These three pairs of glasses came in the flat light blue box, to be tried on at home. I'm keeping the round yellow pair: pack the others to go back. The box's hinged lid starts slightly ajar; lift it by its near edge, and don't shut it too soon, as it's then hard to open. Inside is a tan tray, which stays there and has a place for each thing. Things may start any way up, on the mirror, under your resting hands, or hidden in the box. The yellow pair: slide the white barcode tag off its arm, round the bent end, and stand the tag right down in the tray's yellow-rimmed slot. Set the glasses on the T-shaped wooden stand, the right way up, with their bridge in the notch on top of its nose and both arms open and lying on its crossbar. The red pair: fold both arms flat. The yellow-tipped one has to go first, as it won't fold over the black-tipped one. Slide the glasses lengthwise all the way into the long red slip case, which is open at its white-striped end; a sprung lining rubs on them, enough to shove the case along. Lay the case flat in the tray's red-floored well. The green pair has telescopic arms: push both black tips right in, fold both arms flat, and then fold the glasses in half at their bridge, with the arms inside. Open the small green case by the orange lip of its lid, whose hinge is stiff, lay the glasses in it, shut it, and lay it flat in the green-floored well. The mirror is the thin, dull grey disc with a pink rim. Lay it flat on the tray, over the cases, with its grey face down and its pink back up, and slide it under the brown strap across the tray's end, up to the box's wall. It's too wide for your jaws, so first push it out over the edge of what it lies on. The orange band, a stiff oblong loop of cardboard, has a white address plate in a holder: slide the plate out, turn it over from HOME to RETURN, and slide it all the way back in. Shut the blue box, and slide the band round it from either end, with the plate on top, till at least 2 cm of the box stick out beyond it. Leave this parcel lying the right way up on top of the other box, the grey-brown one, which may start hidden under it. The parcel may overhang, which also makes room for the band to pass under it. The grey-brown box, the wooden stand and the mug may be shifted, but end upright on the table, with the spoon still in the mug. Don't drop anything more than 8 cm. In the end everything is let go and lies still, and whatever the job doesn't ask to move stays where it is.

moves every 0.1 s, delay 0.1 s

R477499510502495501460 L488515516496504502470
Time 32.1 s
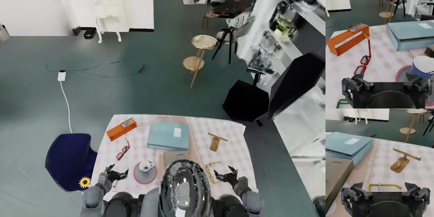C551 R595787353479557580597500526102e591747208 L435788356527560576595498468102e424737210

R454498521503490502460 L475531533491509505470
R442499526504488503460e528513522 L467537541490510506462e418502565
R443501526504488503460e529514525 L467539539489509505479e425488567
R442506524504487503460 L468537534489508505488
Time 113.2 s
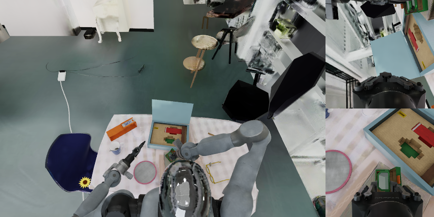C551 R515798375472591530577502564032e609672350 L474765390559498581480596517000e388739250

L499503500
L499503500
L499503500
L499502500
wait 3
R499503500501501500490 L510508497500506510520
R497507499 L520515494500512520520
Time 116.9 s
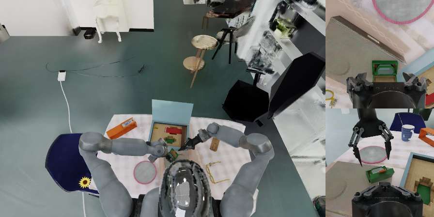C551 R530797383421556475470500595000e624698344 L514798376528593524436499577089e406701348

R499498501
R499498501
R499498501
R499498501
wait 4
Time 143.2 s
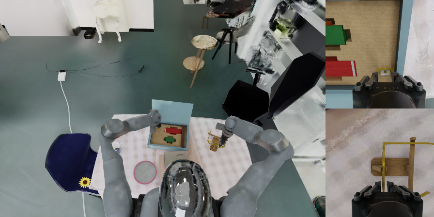C551 R613809400499600500542501591015e629675336 L488810444504594535401499512031e430691361

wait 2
R498484499 L498486492500498499500
R496469499 L497471485500497498500
R476473497501497504500 L498471478502489491507
R459486492501495508500 L498482469502480485506
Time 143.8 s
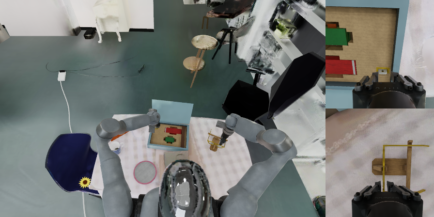C551 R612803400499600499542501591015e630672334 L486805441504594535400500509031e427689360

R445495487500493510494 L494493458501475482511
R441496488501492511494 L498492459502474480508
R438498487501491511494 L498494456501474480507e453521465
R438499486500492511500 L498496455501474480500e457525463
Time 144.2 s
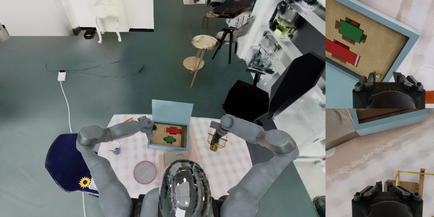C551 R592799398486599501533504594010e631670332 L483799429514590542407526473043e408689349

R438500486500492511500 L499495456501474479500
R438500487500492511500 L500495457500475478500
R439500486500492510494 L499496457499476478500
R439499486500491510494 L497497458499476477500
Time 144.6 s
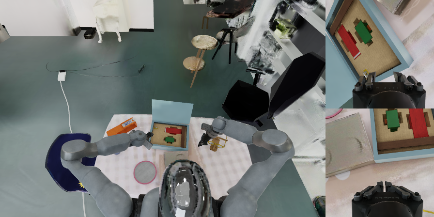C551 R565798393469595500521507598004e629673335 L480797412522583551443554438045e389699331

R438499485500491511500 L497498458498477476500e474522449
R439499486500492511500e494520512 L496499458497477476500e477518447
R439500485500492511500e494524512 L496500459497478475500
R439499486501492511500 L496500460497479474500
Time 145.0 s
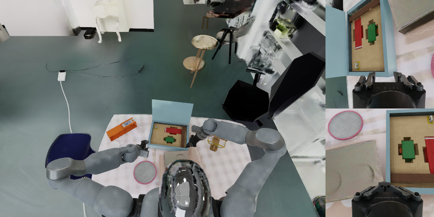C551 R540797389455589497508508599000e625679341 L477796396531575558490564423045e379706311

R439501486500492510500 L494502460496479474500
R440502486500492510500 L494502460496479474500
R442507487501492511500e484533515 L494504460495480473500
R443510487500492510500e484539514 L494506459493481473500
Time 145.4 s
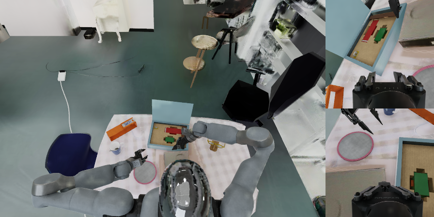C551 R519797385445583493497507600000e619685347 L474795383538565565534556424045e373704294

R444516487499493510500 L492508459492482472500
R443518489500493510500 L492509460493483471500
R447525490500494509500 L489512460492484472500
R448528490501494509500e469546510 L488514461491485472500
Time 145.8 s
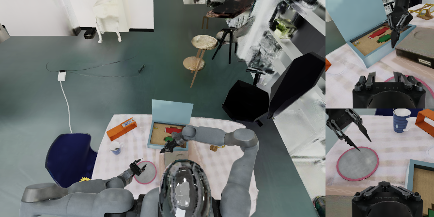C551 R493804381433573486484504599000e609701354 L471797366547552571574520436045e372697284

R454527490500494508500e471546505 L488514461491485471500
R458523491499495508500 L489514461491486471500
R471516496500497505500 L490514460490488471500
R483512497500498503500 L491511462483491474500
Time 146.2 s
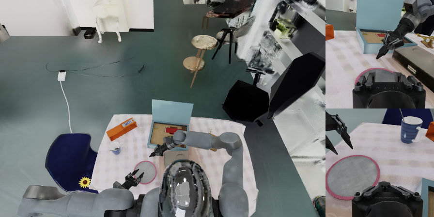C551 R475814377427565481475501597000e597716357 L466800351552540575586475455045e372696283

R492505500 L493506478489496486500
R497502500e501510497 L496497496502498496500
Re504508497 L501500501508496497500e504526447
L497503485502492484500e508531429
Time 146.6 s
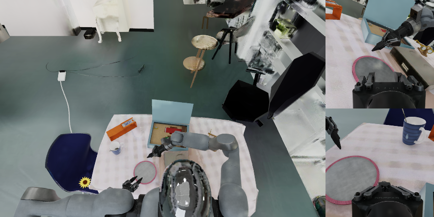C551 R471816377426564480474500596000e594720357 L463802343554541573582456463045e372696278

L501506469496488469500e514539419
L507506458491488457500e519542422
L505505455489490455500e525537428
L496502456488490458500e528528434
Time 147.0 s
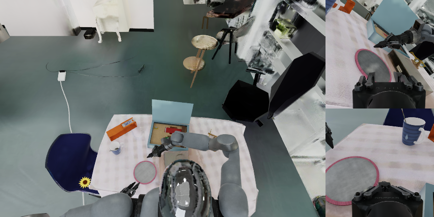C551 R471816377425564480474500597000e595721357 L461803332558528577566429477045e376702255

L488503459488491462500e530522444
Re503506497 L487506463489493468500
Re504506497 L487507467490494471500
L491514475493496480500e528522469
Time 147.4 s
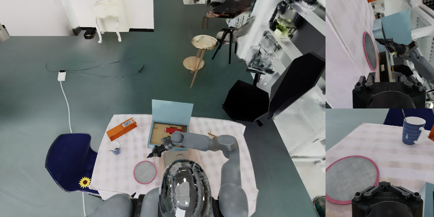C551 R472816377426564480474500596000e595722356 L458803317560512579525403496045e385711235

L494523485496498489500e532526467
L494524496499498495500
L495524501
L498517501e522517485
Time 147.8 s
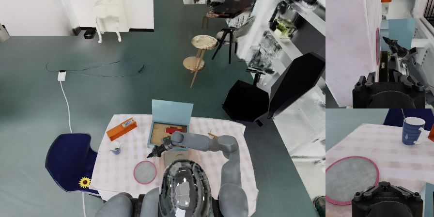C551 R472816377425564480474500597000e595723356 L456811310558506581503400504045e394721225

L499511500e525512481
L496506502
Re502504498 L496502503
Re503504498 L499500502
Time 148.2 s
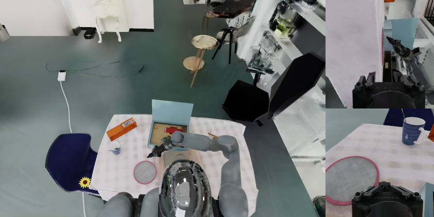C551 R472816377426564480474500597000e595723356 L455816310558506581503400505045e401726220

hold
L499499502
L499499502
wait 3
R501508497 L501499502
R501516493 L502500503
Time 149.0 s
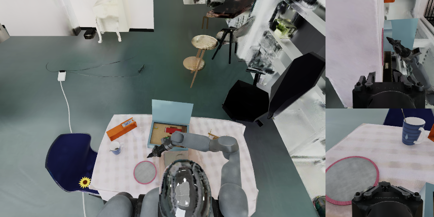C551 R472816377425564480474500597000e596724355 L455816310558506581504400504045e402727220

R501514487 L502500504e516504487
R500507483 L502500504e522505483
R499501481e509507494 L500499504
R499501479e510509493 L500500503
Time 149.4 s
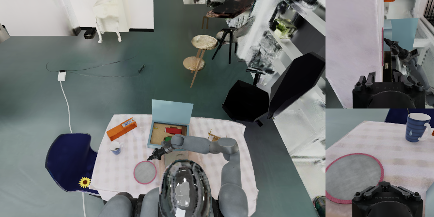C551 R472820373426564481474500597000e597726354 L456816311559505581503400504045e407728216

R497499479 L502500502e513502491
R497498479 L503500503e516504489
R497499479 L501499505
R498500479 L501499505
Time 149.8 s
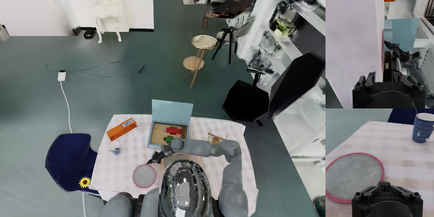C551 R471820366425564481475500597000e600729352 L457816312558506581503400505045e411729214

R499501478 L502500504
R499501478 L503500504e512503494
R499501478e507508493 L503500503e514503492
R499501478e507509493 L501499504
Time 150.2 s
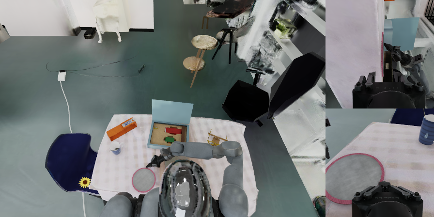C551 R470820359426564481475499597000e602730351 L458816313559506581503400505045e413731213

R498499479 L501499504
R498498479 L502499504
R498499481 L502500504
R499500482 L502500503e509502496
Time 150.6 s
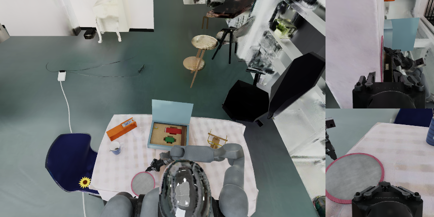C551 R470820352425564481475499597000e604732349 L458816315558506581504400504045e414731212

R500501485 L502500502e510502495
R500501490 L501499502
R500501491 L501499502
R500501491 L501500502
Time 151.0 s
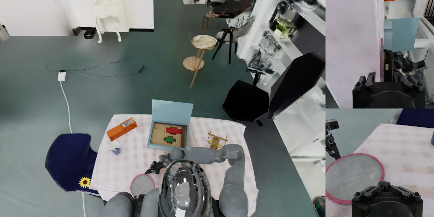C551 R469820348425564481475500597000e605733348 L459816315558506581504400504045e417732211

R500501490
R500502490e503506496 L501500501
R500502490e503506495 L501500501e506500497
R499500491 Le507500496
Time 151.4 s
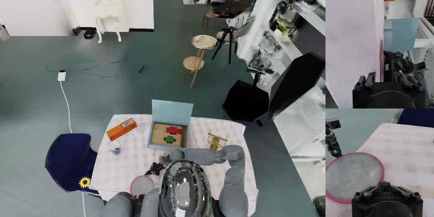C551 R469820346426564481474500597000e605734347 L459816316558506581504400504045e417733211

R499499495 L500499502
R500499497
hold
hold
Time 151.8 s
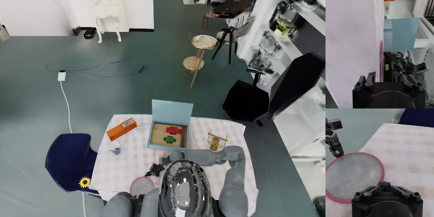C551 R469820344426564480474500597000e606734347 L459816316558506581503400504045e418733210

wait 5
L501500500499499500460
L501500500499499500460
L500500499500500500466
L499500499500500500486
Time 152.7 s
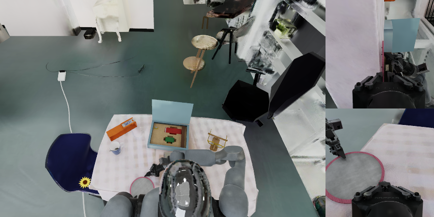C551 R469820344425564480474500597000e606734347 L459816316558506581504400505009e419733210

hold
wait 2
R501489512 L499490499
R502478523 L499481499
R512471533506497496518 L499470509499502504496
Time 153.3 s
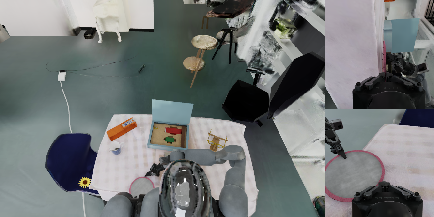C551 R470818345426564479473501596000e606732347 L459814316558506582504400505004e418730209

R523471534510493493518 L499463518498504508496
R532470532514488491527 L500454532498507514496
R539473531516486488517e509457508 L501453540497509519496
R542477530517486487509e507459505 L503450546501512522496
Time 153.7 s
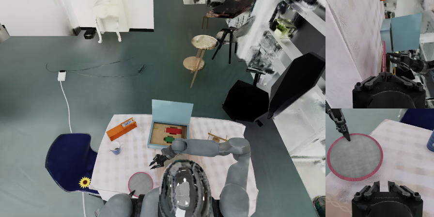C551 R481808357437575480460491591024e608718352 L457802325560521577521403510004e413717208

R540479530517486488500 L505451545504514525496
R542484530517485486500 L506455545509517529496e461477526
R544487530517484486500 L508458545513521531496e454481536
R543489530517484486500e503470499 L510465543517524532496
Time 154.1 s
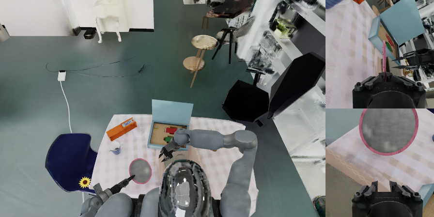C551 R500801369458590488439481577029e611701353 L458785343563541566558419494004e400707215

R544492529517484486500e505476497 L510470541520526533496
R542492528517484487500 L510476539522527532496e460493552
R544492529517484486500 L511480537524528530496e462488557
R545492528517484486500 L512487533524528528496
